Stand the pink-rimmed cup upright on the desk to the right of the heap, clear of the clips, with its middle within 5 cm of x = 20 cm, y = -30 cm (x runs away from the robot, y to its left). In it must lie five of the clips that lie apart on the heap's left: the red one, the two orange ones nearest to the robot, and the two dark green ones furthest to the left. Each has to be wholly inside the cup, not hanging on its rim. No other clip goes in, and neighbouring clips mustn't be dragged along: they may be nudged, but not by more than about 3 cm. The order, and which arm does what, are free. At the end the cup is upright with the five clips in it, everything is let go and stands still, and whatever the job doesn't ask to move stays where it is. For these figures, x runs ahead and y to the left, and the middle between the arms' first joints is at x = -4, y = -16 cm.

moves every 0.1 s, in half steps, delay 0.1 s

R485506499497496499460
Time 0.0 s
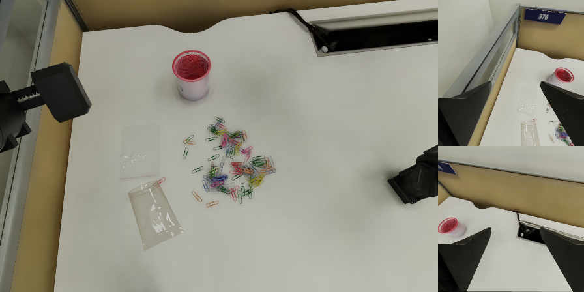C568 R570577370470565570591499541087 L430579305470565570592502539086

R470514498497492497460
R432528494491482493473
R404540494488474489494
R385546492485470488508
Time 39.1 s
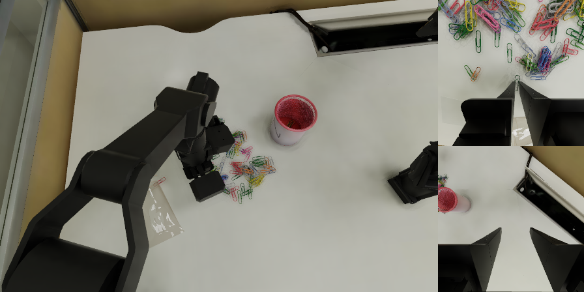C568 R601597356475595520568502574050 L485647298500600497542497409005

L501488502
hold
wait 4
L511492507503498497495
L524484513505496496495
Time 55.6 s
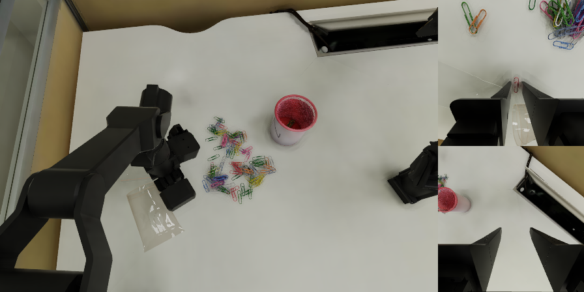C568 R601597356475595520568502574050 L469650294501600498553497415017

L500502500502500499483
L500502500502500499483
L499502498500500500495
L499502498498500501495
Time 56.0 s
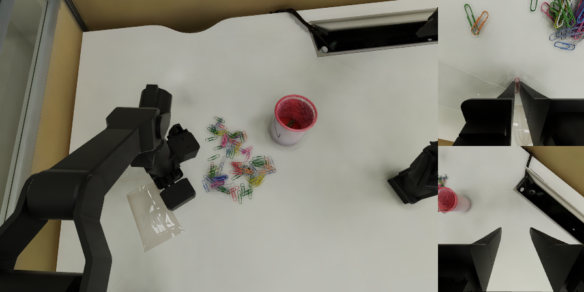C568 R601597356475595520568502574050 L469650294501600499553498415005

L500500500500500500495
L500490500
L500480500
L501464502
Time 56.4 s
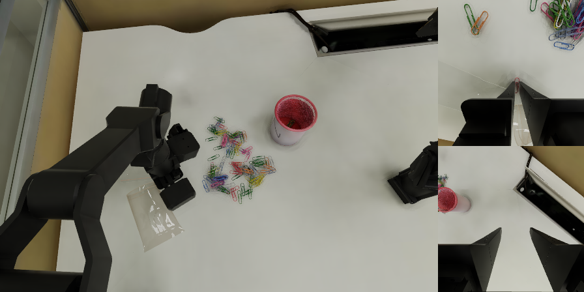C568 R601597356475595520568502574050 L469649294502600498553498415005

L501452502
L499468503
L499488503
hold
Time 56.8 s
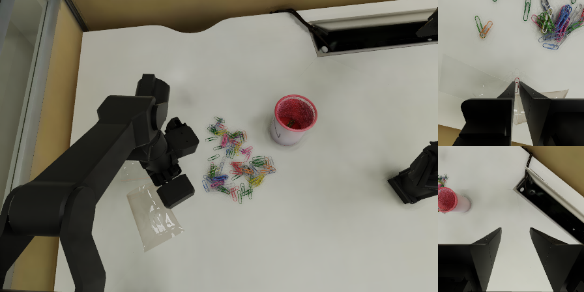C568 R601597356475595520568502574050 L469643294502600498553497415005

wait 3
L512494504
L522488509503498497495
L550476522506494494495
L573464531508492493495
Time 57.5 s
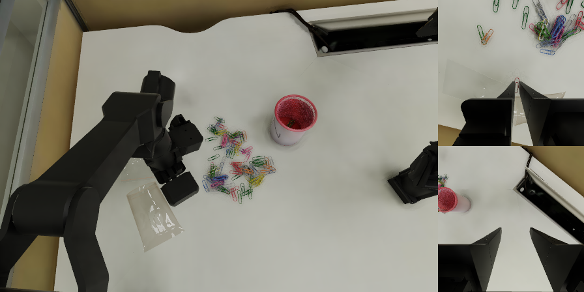C568 R601597356475595520568502574050 L472641295503600499554498416005

L595452541510490492495
L605446545511488490495
L610446548512488487495
L612446547512488487495
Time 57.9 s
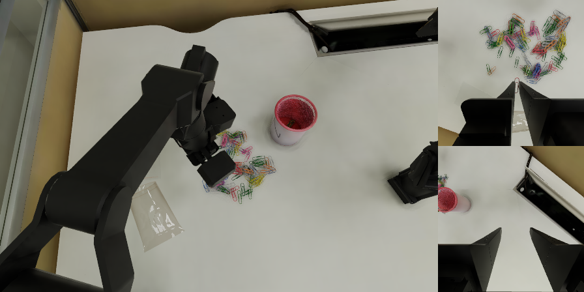C568 R601597356475595520568502574050 L491632304508599507560501420005

L612446547511488488495
L610444546511488490495
L615458548513488489495
L615470550513488489495
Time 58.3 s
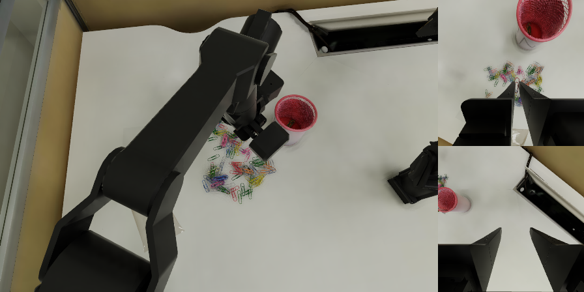C568 R601597356475595520568502574050 L514622314515598516566502425005

L618482551511490490495
L621488553511490490495
L595526541503492497495
L565560528495494504495
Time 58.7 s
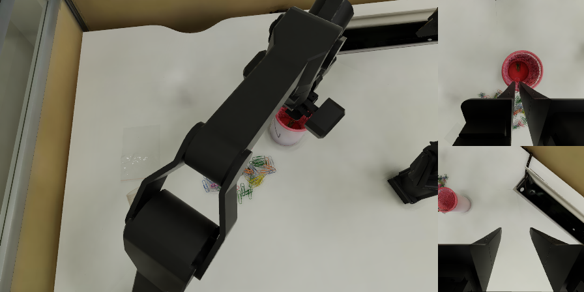C568 R601597356475595520568502574050 L538620324520595524571503430005

L529586517486498509495
L510594509485498512495
L501572504488500508495
L501546502491500505495
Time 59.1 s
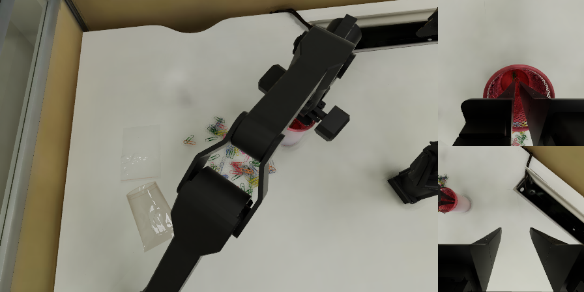C568 R601597356475595520568502574050 L543635327514597518573502431005

L501516502
L500504500
hold
hold
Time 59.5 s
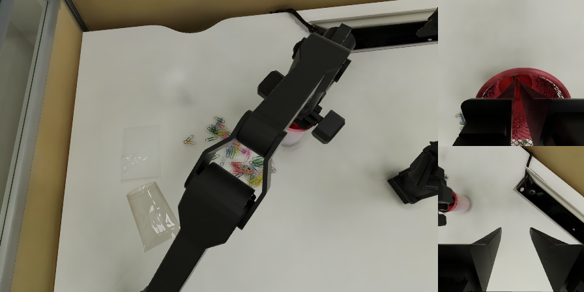C568 R601597356475595520568502574050 L543641327512598514573501431005

hold
L499498503502500499514
L500498500500500500508
L497482499504498499507
L499466498507500495495
L497430497512500492505
